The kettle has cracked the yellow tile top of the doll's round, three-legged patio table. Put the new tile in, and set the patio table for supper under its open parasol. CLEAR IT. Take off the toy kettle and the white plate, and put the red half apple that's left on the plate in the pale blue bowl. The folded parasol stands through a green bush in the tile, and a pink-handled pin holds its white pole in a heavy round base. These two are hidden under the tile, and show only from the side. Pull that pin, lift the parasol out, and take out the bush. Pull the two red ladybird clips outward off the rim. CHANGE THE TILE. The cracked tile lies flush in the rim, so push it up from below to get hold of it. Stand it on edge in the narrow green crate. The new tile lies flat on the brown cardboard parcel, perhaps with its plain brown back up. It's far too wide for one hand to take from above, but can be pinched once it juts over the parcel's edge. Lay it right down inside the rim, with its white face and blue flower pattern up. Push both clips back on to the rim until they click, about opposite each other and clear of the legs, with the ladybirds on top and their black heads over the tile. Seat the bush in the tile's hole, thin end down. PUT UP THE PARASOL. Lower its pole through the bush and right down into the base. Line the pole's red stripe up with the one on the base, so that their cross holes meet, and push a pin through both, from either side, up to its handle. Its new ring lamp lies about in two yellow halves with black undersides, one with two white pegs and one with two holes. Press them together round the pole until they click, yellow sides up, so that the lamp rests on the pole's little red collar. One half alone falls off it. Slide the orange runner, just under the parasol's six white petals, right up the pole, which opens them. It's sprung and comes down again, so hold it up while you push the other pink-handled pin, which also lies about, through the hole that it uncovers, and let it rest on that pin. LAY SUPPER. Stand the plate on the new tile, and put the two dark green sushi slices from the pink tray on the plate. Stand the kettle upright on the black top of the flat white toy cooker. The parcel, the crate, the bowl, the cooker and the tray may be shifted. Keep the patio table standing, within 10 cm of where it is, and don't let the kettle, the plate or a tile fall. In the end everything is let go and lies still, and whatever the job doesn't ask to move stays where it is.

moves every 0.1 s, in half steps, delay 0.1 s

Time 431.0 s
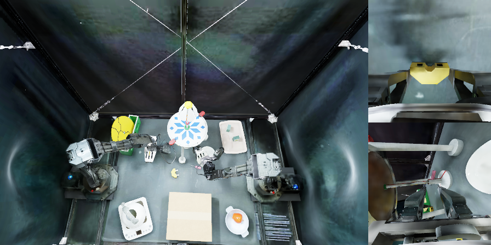C563 R519786356464533587526593475030 L457802346498600498510502599053

R499488461519460482500 L537480462503546495490
R499490458519460482500 L537484459502546497490
R499492458519460482500 L537484459501546498490
R500494457520462480500 L537484459501546498490
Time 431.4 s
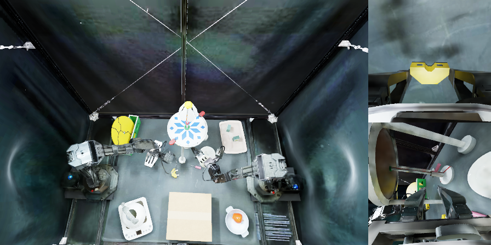C563 R518783350447527580538592494030 L462800340498600499537501593053

R500494457520462480500 L538484458500546500490
R500494452519460482500 L538484458500546500490
R504496455521462483500 L536484457500546500490
R505498453521462483500 L538482458499546497490
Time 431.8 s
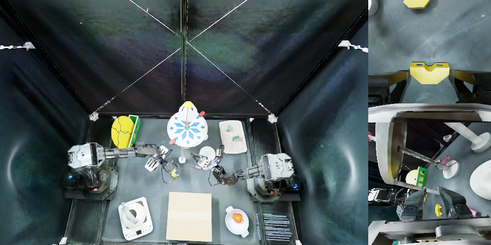C563 R517781342432524569546587516030 L467797333498600499562502579053

R503498452521462483500 L535484458500546500490
R507498454524462482500 L535482458500546500490
R509498458524464482500 L536480457500546500490
R510498456524464485500 L536478457499546497490
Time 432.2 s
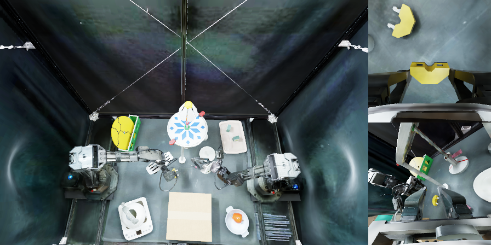C563 R517778333419521554547580538030 L472795326498600499581502558053

R510500456524464485500 L536478457499546497490
R510502456524466485500 L534476456500546500490
R510502459524466485500 L534476456500546500490
R513504458525466488500 L535474454500546500490
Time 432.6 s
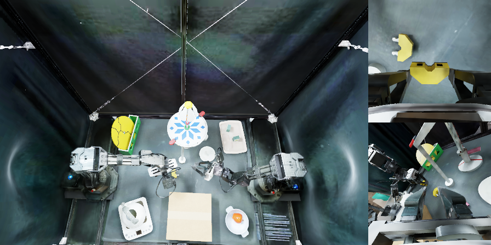C563 R517776324409520537540569560030 L478791320499600500595501533053

R515504459525468488500 L533474454500546500490
R516504458526468486500 L534472453499546497490
R515504455528468487500 L533474454499546497490
R517506456528468490500 L531474453501546498490
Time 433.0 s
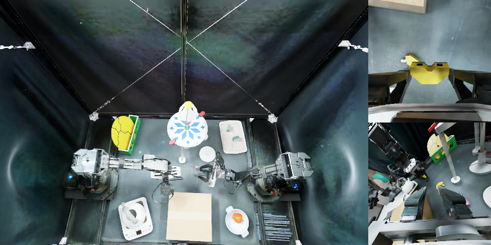C563 R519774314404520519528556578030 L483787313499600500600501505053

R517506456527466492500 L530474451500546500490
R517506456527468492500 L530474451498546499490
R518508459528468490500 L529476452498546499490
R519510457528468490500 L528476451498544499490
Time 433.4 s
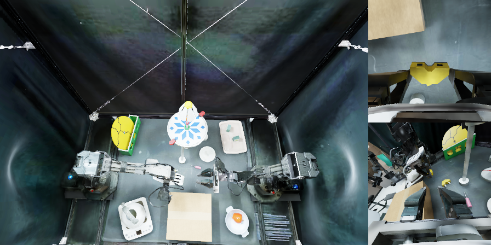C563 R521773305402521501510541591030 L487784306499600500597501476053

R518510459530468491500 L528476447500546500490
R519510457530468494500 L528480447501546498490
R520510456530468494500 L527482446499546497490
R517506456529470496500 L524484446498546499490
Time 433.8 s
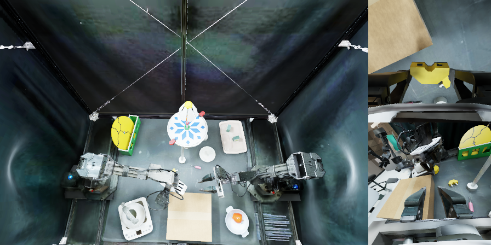C563 R523772295404524484490523597030 L492781298499600500587501450053

R515502459531470497500 L525486444500546500490
R513504463526474498500 L523488443500546500490
R510502471523478498500 L523490443499546497490
R504502479516486498500 L523492443499546497490
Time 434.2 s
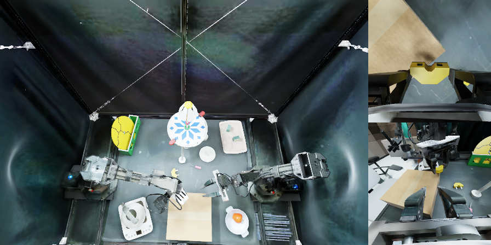C563 R527771288409529471472506596030 L496780290499600500569501428053

R502504489508492498500 L522492442499546497490
R498504496 L520496444500542500490
R494504501 L517498449500538500490
R495504504 L512498460499528497490
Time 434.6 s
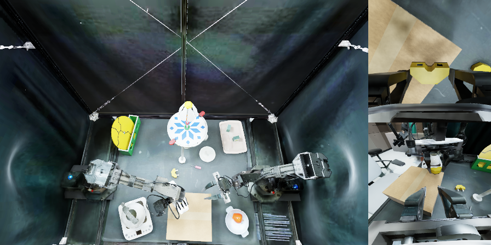C563 R528771285411530467465500594030 L499780282499600500547500412053

R494504506 L511500469499522497490
R494504506 L510502473499518497490
R494504506 L510504478499514497490
R494504506 L507500478499512497490
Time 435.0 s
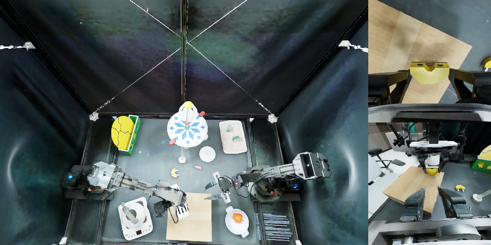C563 R528771285411530467465500594030 L501782278499600500536500407053

R494504506 L504502486498508499490
R494504506 L501506488
R494504506 L499506490
R494504506 L497506491
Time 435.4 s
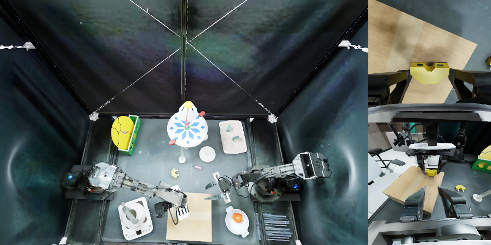C563 R528771285411530467465499594030 L502783277500600500533500406053

R493504507 L494504491
R494504506 L496502492
R493504507 L496502492
R493504507 L494500491
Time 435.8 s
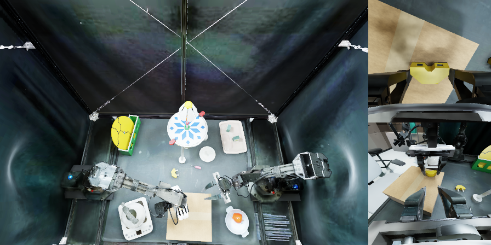C563 R528771285411530467465499594030 L502784276500600500533500406053

R494504506 L496498492
R494504506 L494500494
R493504507 L496500492
R494502506 L496498492
R494506506 L496500492
R494504506 L496500492
R494504506 L496498492
R494504506 L496498495
R494504506 L496500495
R494504506 L494498494
R493504507 L496500495
R494504506 L496496495
R493504507 L498498496
R493504507 L498498496
R494504506 L498498496
R493504507498504496500 L498498496
R493504507498504496500 L498496496
R493506507498506496500 L498498496
R494504506497506498500 L498498496
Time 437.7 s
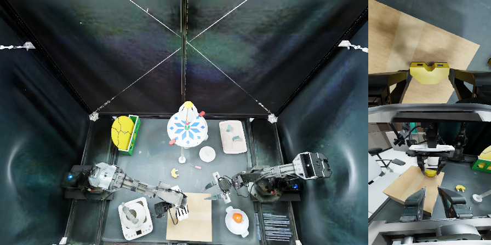C563 R528771285411531467465499594030 L501784276500600499532500405053

R494504506 L498498496
R496506507 L498498496
R497506505 L498498496
R494504506 L498496496
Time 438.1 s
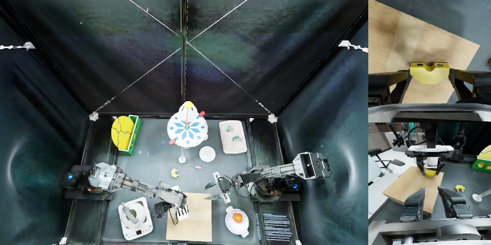C563 R528771285410530468466499594030 L501784276500600499532500405053

R497506505 L498498496
R497508505 L498498496
R497506505 L498500496
R497506505 L499500497
R497508505 L499504497
R497508505 L498508499
R495506504 L498514499
R496508507 L498516499
R494506506 L498512499
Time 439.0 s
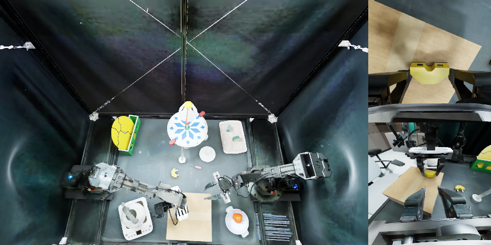C563 R528771285410530468466499594030 L501785276500600499532499405053

R497508505 L498512499
R497508505 L497514501
R497508505 L498512499
R495506504 L500500500
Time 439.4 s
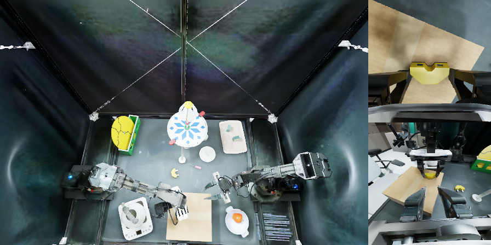C563 R528771285410530468466499594030 L501787276500600499532499405053

R497510505 L500500500
R497508505
R495508504
R497508505498502496537 L501500498500500500514
R497506505498502496537 L502498497498500499514
R497508505498502496523 L501498498500500500512
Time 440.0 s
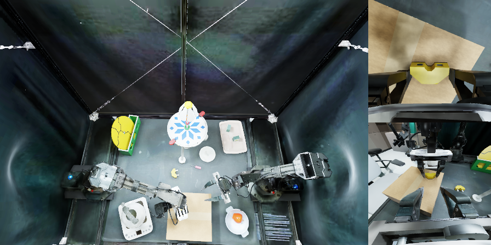C563 R528771285411530467465499594053 L501787276500600499532499405059

R494506508497504498505
R493506510497506498500 L503482499499500497500
R493506510498506496500 L508466498497500493500
R494510508498506496500 L508452498497498493500
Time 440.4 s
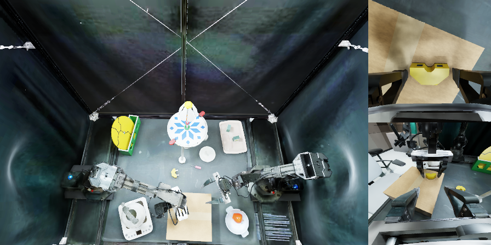C563 R528771285411530467465499594067 L501787276500600499532499405066

R494508508498504496500 L508442498498496492500
R494508506 L506440506495490489500
R496508507498504496500 L506444513493482488500
R494508508496504495500 L507456522491472484500
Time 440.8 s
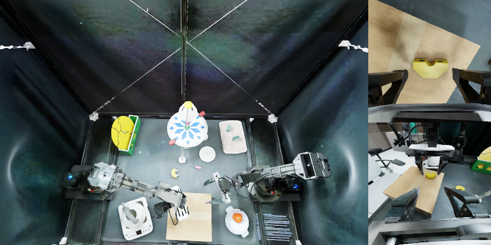C563 R528771285410530467465498594067 L501782276502600498534498406066

R494508508496504495500 L508470532488464482500
R494508508495506497500 L508478539487460479500
R493506510498506496500 L508484539486458478500
R493508510498506496500 L508488539486456478500
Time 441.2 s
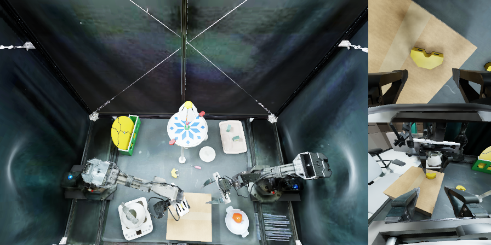C563 R528771285411530467465499594067 L502779280511599493552488415066

R494508508 L506492538484456480500
R496506507 L505496537486458481500
R494506506 L503496538486458481500
R496506507 L506496535484458480500
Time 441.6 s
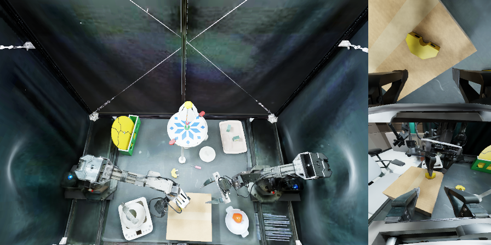C563 R528771285410530467465499594067 L503780285523597490570476433066

R494506506 L505498537482458481500
R496508507 L502502533482458481500
R496508507 L502502533482458481500
R496508507 L499504531482458481500
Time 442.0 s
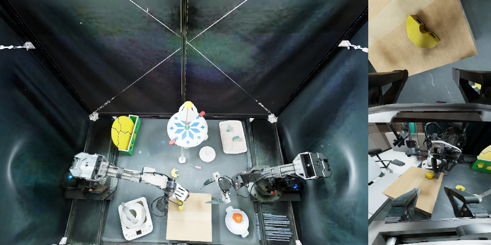C563 R528771285410530467466499594067 L503782290535593489581464454066

R496508507 L501504532482458481500
R496508507 L499506531482460481500
R494506506 L499508531479460481500
R494508506 L499508531479460481500
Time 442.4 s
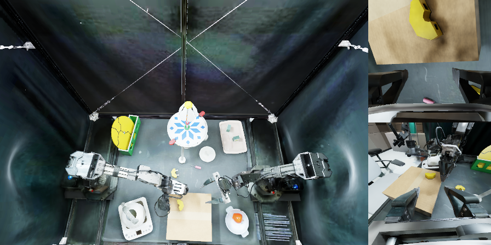C563 R528771285410530467466499594067 L503785294547588489585452479066

R496508507 L498508532479458481500
R496508507 L496508528479460481500
R493506507 L494510527479462481500
R496508507 L493508529477462480500
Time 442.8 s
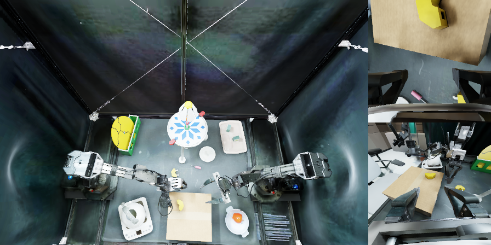C563 R528771285410530467466499594067 L502789298557582491582443507066

R494506506 L493506529477462480500
R496508507 L493508529476464479500
R496506507 L492508526477466480500
R493506507 L492506526476466479500
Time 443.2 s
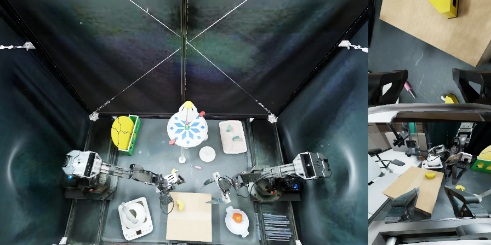C563 R528771285410530467466499594067 L500792301567574494572439533066

R496506507 L491506525474466481500
R493510507496504495500 L488512526473462482500
R491512506496504495500 L485518523471462483500
R479514503496506495500 L483520522469464485500
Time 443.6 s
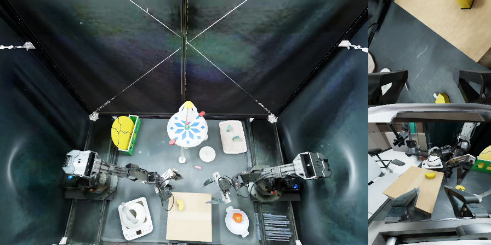C563 R528771285410530467465499594067 L499793305575566497556439555066

R467516500495506497500 L482522519469468485500
R453518491495506497500 L481520521469470485500
R443518484497504498500 L482516524471470483500
R436520481498504496500 L482514524471470483500
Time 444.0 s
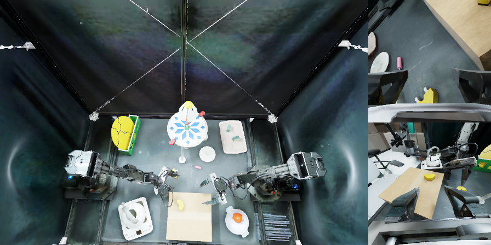C563 R522773284410530468467500594067 L496796307581558501537447576066

R433520482498506496500 L480516523469470485500
R439518483497506498500 L477516523468470486500
R445518485497506498500 L476516525468470486500
R459514490 L475516527469470485500
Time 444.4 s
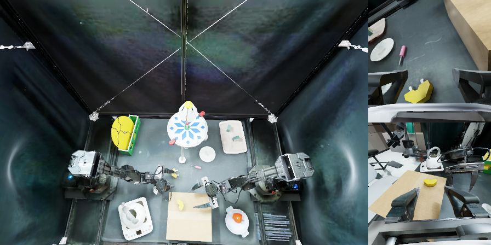C563 R512775280410530469468500595067 L493798310586551505518460590066

R471512493 L475516527468472483500
R481510499 L472514527468472483500
R489508502 L471516529470474487500
R493508503 L478512522481482492500
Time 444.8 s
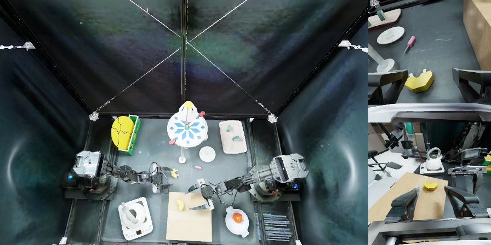C563 R508775278409530470468501595067 L490799313589544511498479598066

R495506504 L481512518484484494500
R495506504 L481512518484484494500
R495506504 L481510518484484492500
R495506504 L481510514487488494500
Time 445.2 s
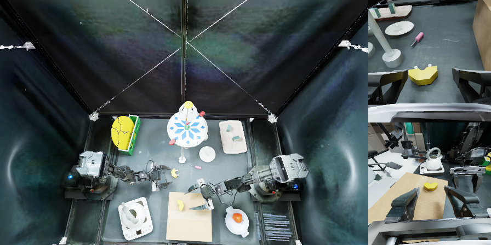C563 R508775278409530470469501595067 L488800316590541516488490599066

R493506503 L481510514489488495500
R495508504 L481510514486488496500
R495508504 L484508513489490498500
R495506504 L489508509496494499500
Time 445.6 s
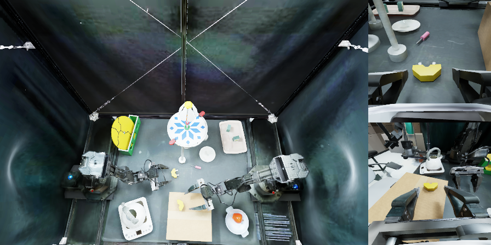C563 R508775278409530470469501595067 L486801318590538518481498598066

R495508504 L490506508
R495506504 L490506508
R495508504 L491506506
R495508504 L491506506
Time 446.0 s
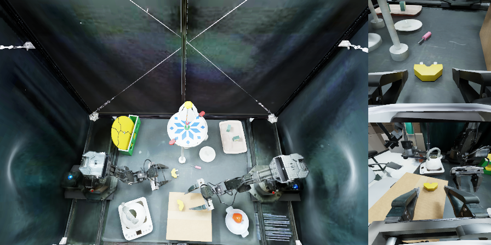C563 R508775278409530470469501595067 L486801318590538519479499598066

R495508504 L491506506
R496506502 L493506503
R495508504 L495504504
R495506504 L493504503
R495506504 L493506503
R495506504 L493504503
R494508506 L496504502
R495506504 L493504503
R495506504 L493504503
R498508503 L493506503
R496506502 L496504502
R498506503 L496504502
R496506502 L496504502
R496506502 L496504502
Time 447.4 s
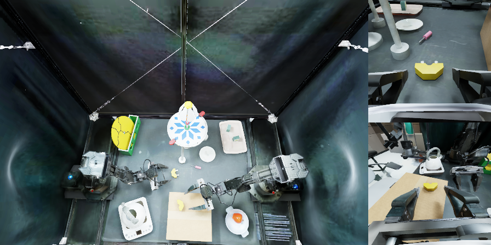C563 R508776278409530470469501595067 L485801318590538520479499598066

R498506503 L493504503
R498508503 L495504504
R496506502 L495506504
R498508503 L496504502
R496504502 L493504503
R498506503 L493504503
R498506503 L496504502
R494506501 L497506505
R491508499 L500506507498500499500
R482512495 L509506508
R475514491501500498500 L520504513499502497500
R469514489 L526504512
R469516492 L524506511
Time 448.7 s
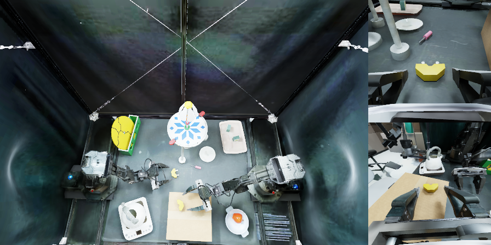C563 R505777277410530470469500595067 L487802319591538519480499598066

R473518494498500499500 L522506507
R482510498 L516504506
R485508497 L513502506
R483508496 L512502508
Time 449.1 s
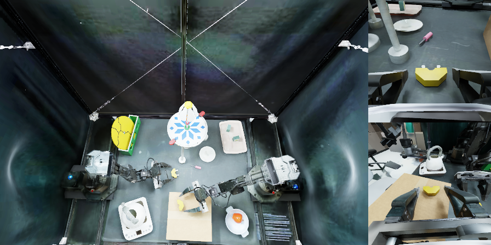C563 R501779276410530469468500595067 L490803320591538518480499598066

R483510496 L512504508
R484510494 L513504506
R486508496 L513502506
R486508496 L510500507
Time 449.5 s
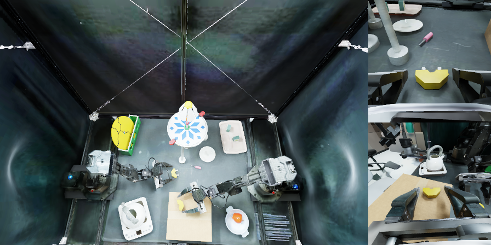C563 R499780275410530469468500595067 L492803321591538518480499598066

R491506499 L507500504
R493504503 L503500502
R496502502 L502500504
R496502502 L505500503
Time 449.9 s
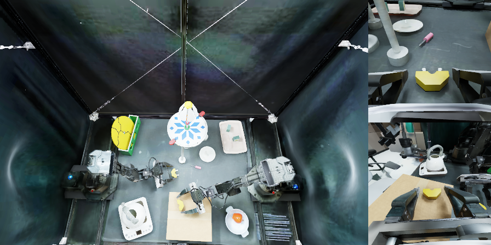C563 R498781274410530469468501595067 L492803321591538518480499598066

R495502504 L502500504
R496502502 L503498502
R496502502 L503498502
R496502502
R496502502 L503498502
R499504502 L502498504
L502498504
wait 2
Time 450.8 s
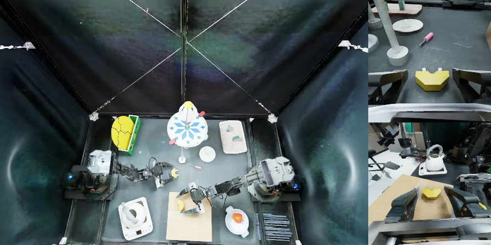C563 R497781275410530470468501595067 L492803321591538518480500598066

L503498502
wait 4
R502500501 L502502501
R503504502500498500500 L501504498
R505510503 L501506496
R506514506 L502506494
R505518511 L503508492
